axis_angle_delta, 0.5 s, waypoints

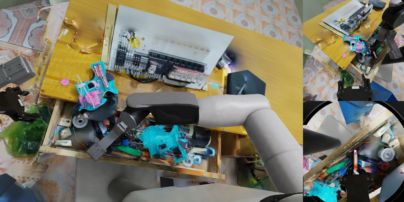R 244 86 41, -11 13 -98, 76 65 0, 14. L 323 337 201, 25 -45 -86, -88 -48 -1, 68. Camera 149 174 811, 29 -31 -91, -7 -95 30

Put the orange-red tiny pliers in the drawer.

right position: -0.2 0.1 -1.2; rotation: 0.05 0.95 0.30 0.2; gripper: 0.0
left position: 0.0 0.0 0.0; rotation: -0.53 0.85 0.05 0.1; gripper: 6.9
